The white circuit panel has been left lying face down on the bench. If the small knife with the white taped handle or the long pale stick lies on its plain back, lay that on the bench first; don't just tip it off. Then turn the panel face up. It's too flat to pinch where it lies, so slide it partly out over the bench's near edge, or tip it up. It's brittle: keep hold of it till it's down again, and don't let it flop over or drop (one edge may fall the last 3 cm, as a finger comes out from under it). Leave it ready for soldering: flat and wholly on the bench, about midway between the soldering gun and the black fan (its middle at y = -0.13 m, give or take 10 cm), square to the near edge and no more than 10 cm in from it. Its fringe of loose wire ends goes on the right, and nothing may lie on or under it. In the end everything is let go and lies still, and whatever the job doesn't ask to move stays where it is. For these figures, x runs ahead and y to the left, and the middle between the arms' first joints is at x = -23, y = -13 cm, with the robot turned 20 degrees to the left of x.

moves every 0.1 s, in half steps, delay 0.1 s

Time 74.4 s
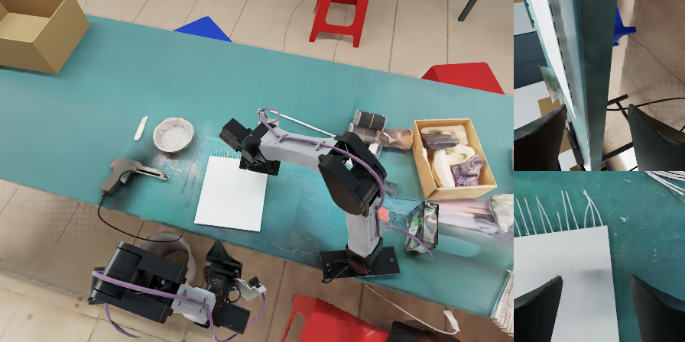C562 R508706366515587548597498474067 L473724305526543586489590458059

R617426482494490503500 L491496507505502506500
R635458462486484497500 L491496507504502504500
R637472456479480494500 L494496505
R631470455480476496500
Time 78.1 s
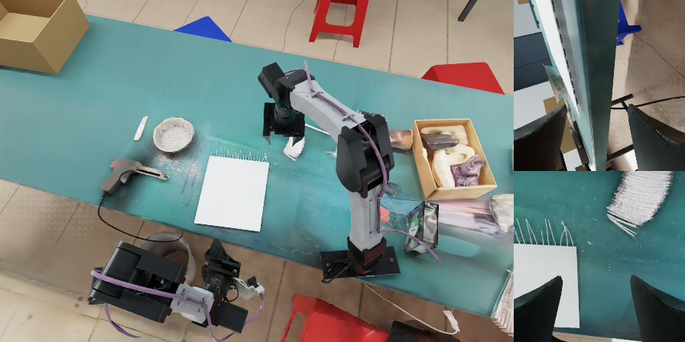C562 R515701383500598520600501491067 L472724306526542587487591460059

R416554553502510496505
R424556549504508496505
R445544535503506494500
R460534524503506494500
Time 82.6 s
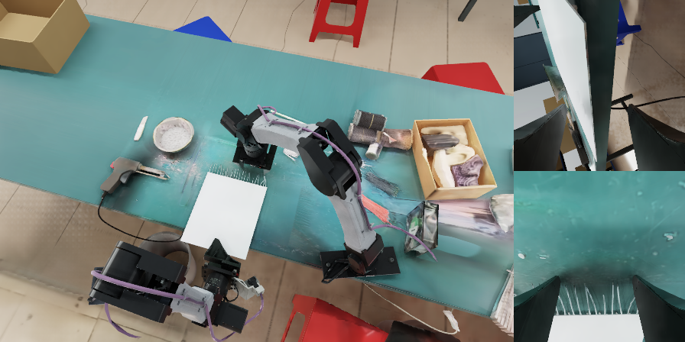C562 R498722370508597523596499471071 L472724306526542587487591460059

R502502478494498501500
R502502478494498501500
R502502480494498501500
R500502482494496501500
R501502486494496501500
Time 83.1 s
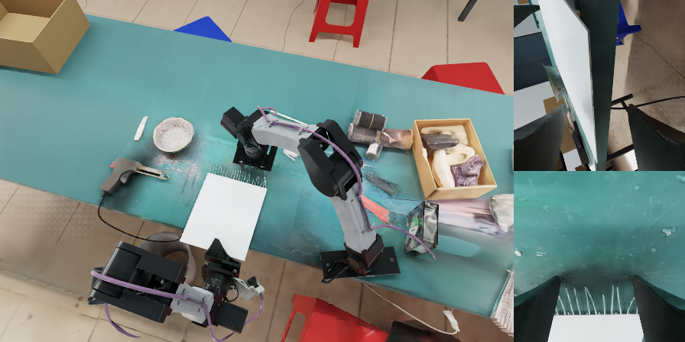C562 R498722369508597523595499470071 L472724306526542587487591460059

R501502486494496501500
R501500488
R501496494 L503500506500500500495
R502490502 L503498510500502500495
R513454509 L503496514502502504495
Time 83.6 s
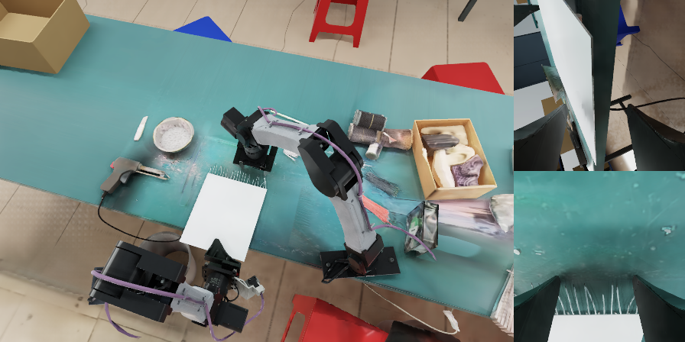C562 R499722368508597522595499470071 L472724306526542587489591459056

R523416516 L501494514503504508500
R544382520506494505500 L501492510503504508488
R559352531517494513500 L499488506503504508489
R592356520521492514500 L500490502503504506482
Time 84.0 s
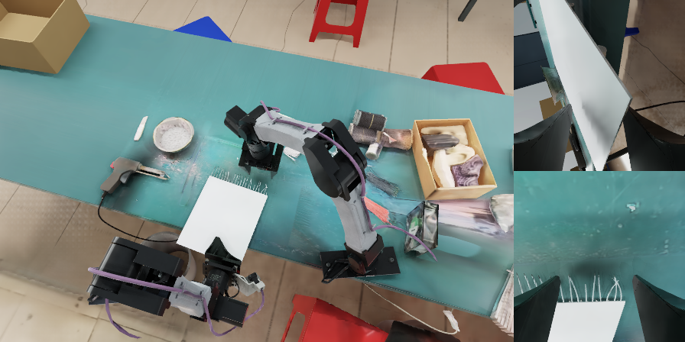C562 R505715364512598514596492474071 L472723308526542587490591459046

R620388498519488508500 L500492502503504506488
R637420480514484503500 L498486504503502506487
R640432476512480499500 L500476504503502506493
R639428478514478501500 L503452510501502506492
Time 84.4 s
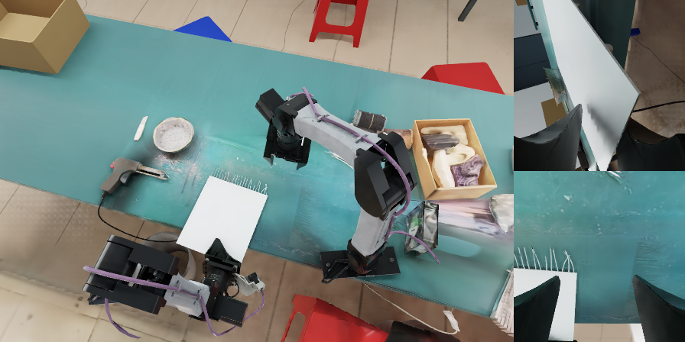C562 R524699360507598521597498477071 L473722308527542586489591459027

R637424478514478501500 L505430514501502506495
R638426474514476501500 L510408517498502504492
R638430472514474499500 L514398521498502504494
R634434470514474499500 L522390524498504502490
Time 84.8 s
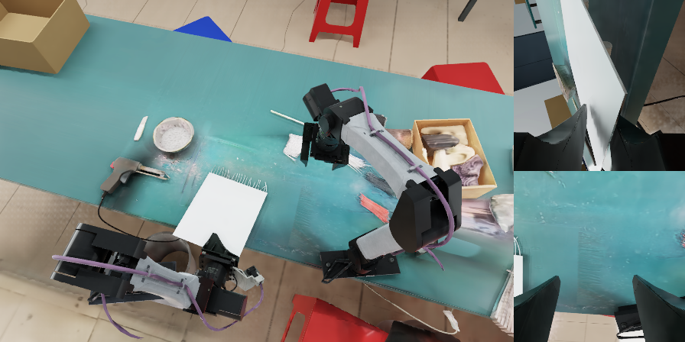C562 R547688354504596526599500484071 L471711310525545586488590457018

R628436471514472499500 L530382525498504502493
R597448480510474499500 L521374516490506503487
R569460488508476499500 L510368505482508504491
R534474501508480499500 L503366492471506494494
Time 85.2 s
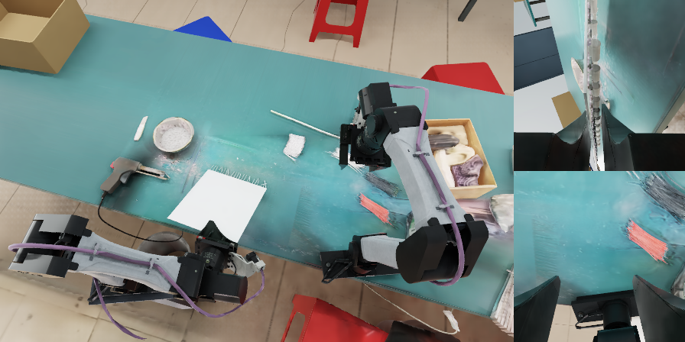C562 R567681348503596529600500491071 L471693314524549584485587453008

R517474509510486499500 L499364486465504487494
R507474511512492501500 L497360488460500475494
R507476511510498501500 L493360491455494468494
R507478511510500501500 L491368493448486458494
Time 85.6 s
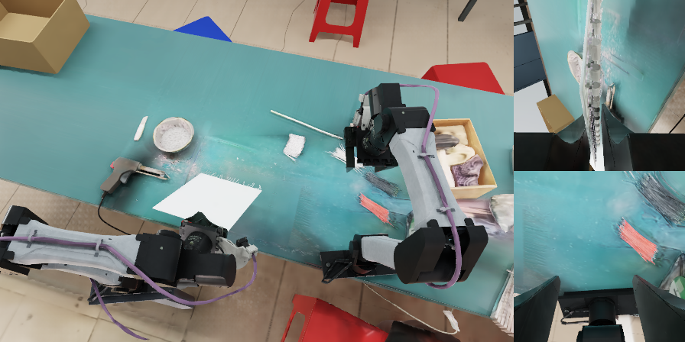C562 R569680347501596529600499499071 L467673313525565572489576436008

R507478511510502501500 L492378495443480449494
R507478511510502501500 L494402499439474443494
R503480512508502499500 L498420498437472441494
R501486508 L504442498435470445494
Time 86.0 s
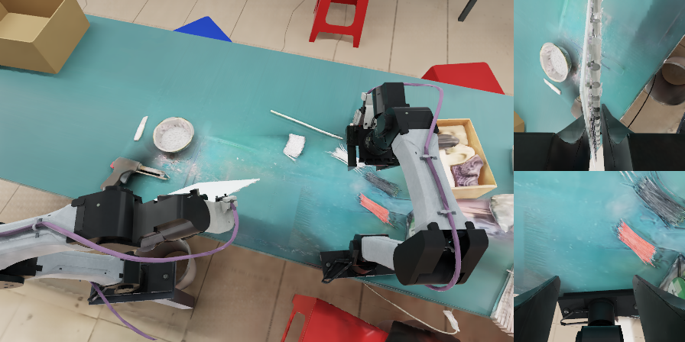C562 R570678348501595531600500498071 L462655315533576556518553417008

R500494504 L512454497433470446494
L522466498431470448494
L532474501429472448494
L541486505427472448494
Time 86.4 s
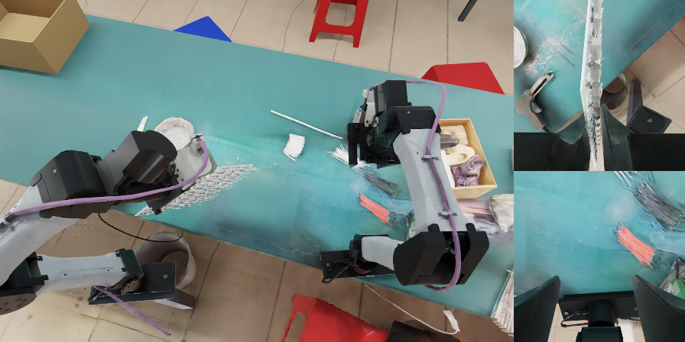C562 R570677349501594533600500498071 L459650320542583537553511416008

L547490506427472448494
L555498511425474448494
L562504517423474448494
L573520526421476449494
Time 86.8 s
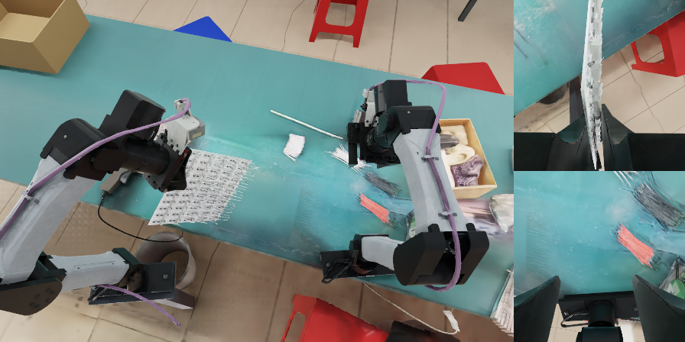C562 R570677349501594533600500498071 L462654325552584517569471434008

L583536533421478449494
L587560535421484451494
L587574535424490452494
L585574533432496454494
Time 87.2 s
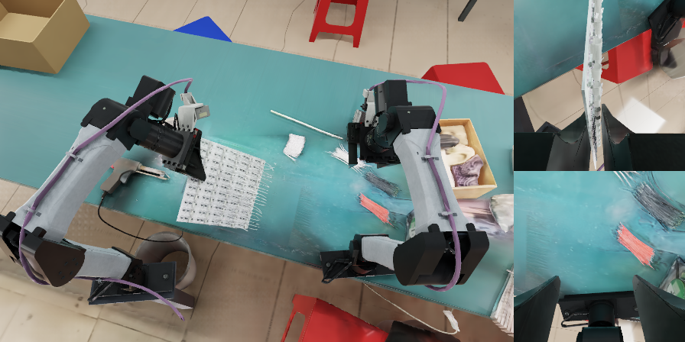C562 R570677349501594533600500498071 L471664334565576501569442457008

L583572531440500453494
L578566525450504454494
L574562522454508456494
L568554516458510457494
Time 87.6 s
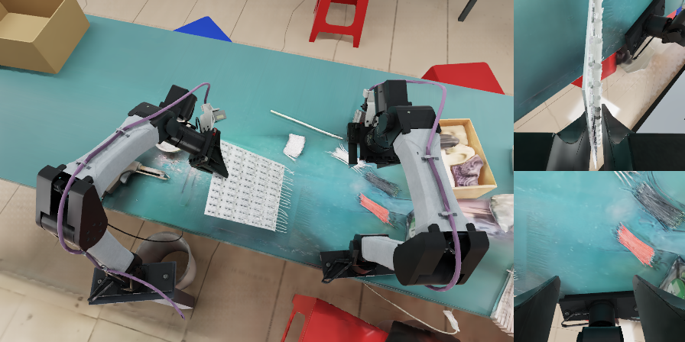C562 R570677349501594533600500498071 L482681343577563487559423475008

L563550515462510459494
L549532504469510467494
L536518495473508472494
L525502488482508477494
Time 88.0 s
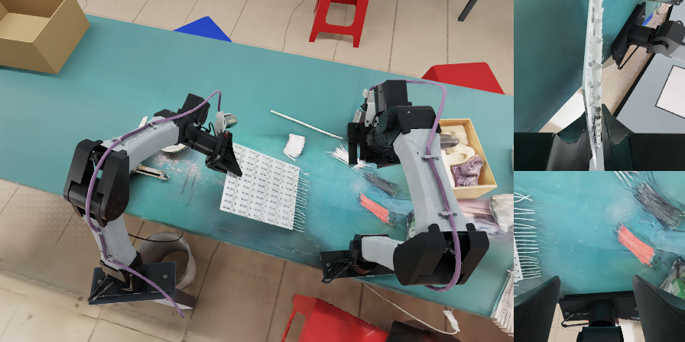C562 R570677349501594533600500498071 L490691349584550480548413485008

L519492484484508481494
L515488483485508485494
L515488483487508485494
L513488483487508485494
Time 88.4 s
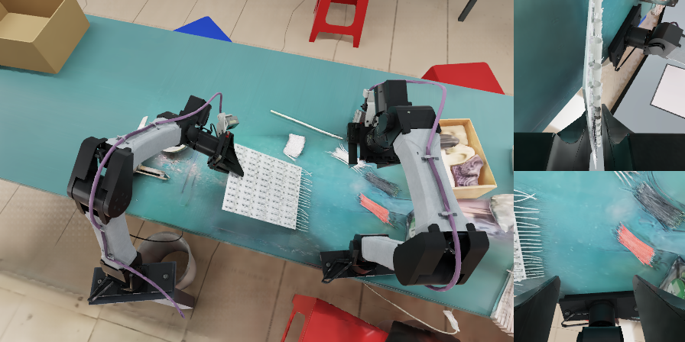C562 R570677349501594533600500498071 L490692349585548479546412486008

L513488483487508485494
L511488485489508487494
L511486489493506489494
L509484491497506490494
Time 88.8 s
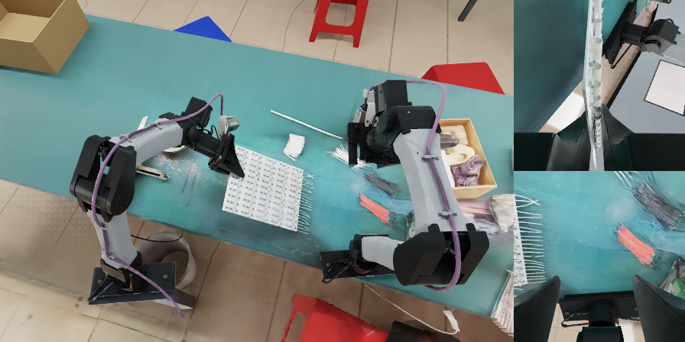C562 R570677349501594533600500498071 L491693348586544476543410489008

L507486493499504494494
L504492498
L502496502
L500496504
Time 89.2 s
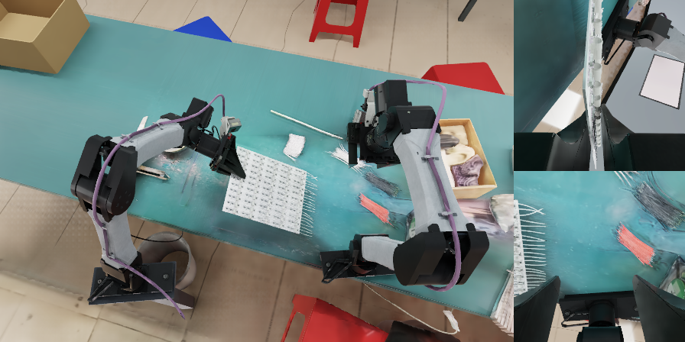C562 R570677349501594533600500498071 L492691347587541473540409490008

L500498504
L500498504
L500498504
L500498504
L500498504
L500498504
L500498504
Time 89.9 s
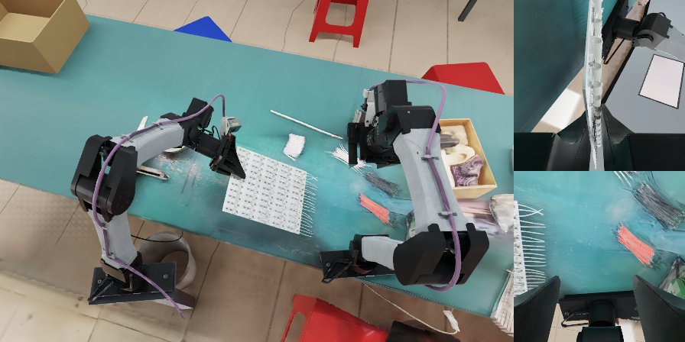C562 R570677349501594533600500498071 L492691347587541473540409491007

hold
hold
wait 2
L498510504498504498506
L495520506496510496500
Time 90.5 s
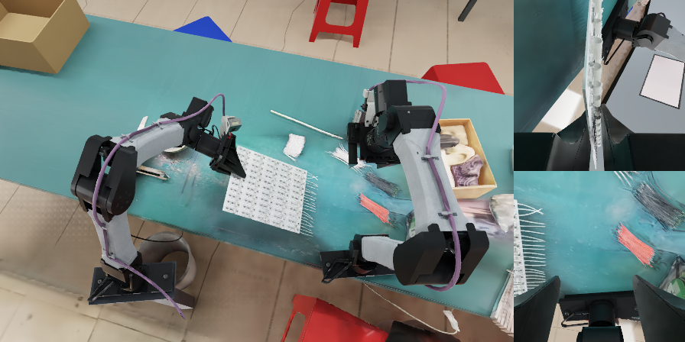C562 R570677349501594533600500498071 L492691347587541473540409490008

L493530507494514495500
L492532505493514493500
L495526506499510490500
L497520508503506490500
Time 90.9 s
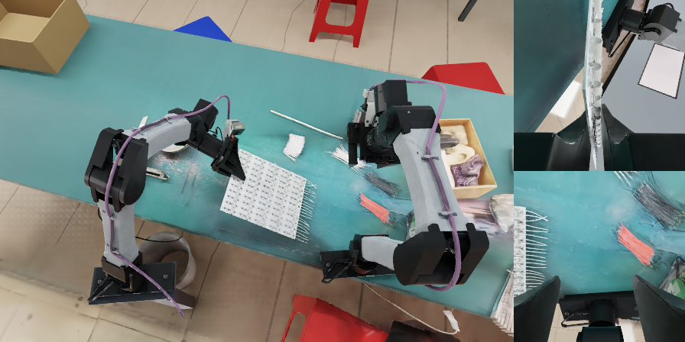C562 R570677349501594533600500498071 L492696347584541466541409491008

L493530507503502490500
L487544507499500492500
L480558506498498496500
L474572502
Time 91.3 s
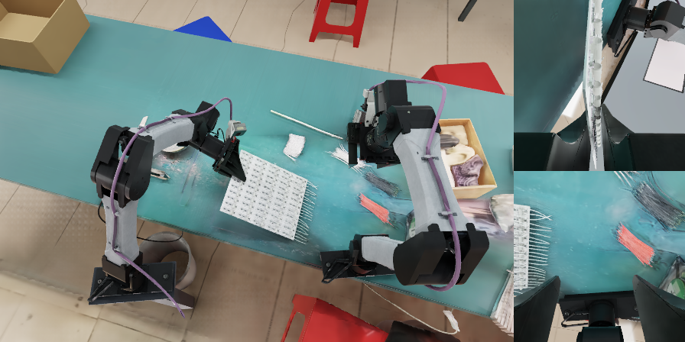C562 R570677349501594533600500498071 L492699348585539464537408488008

L474578498498498502500
L471586494501498506500
L473590492501500510500
L473590490501500512500
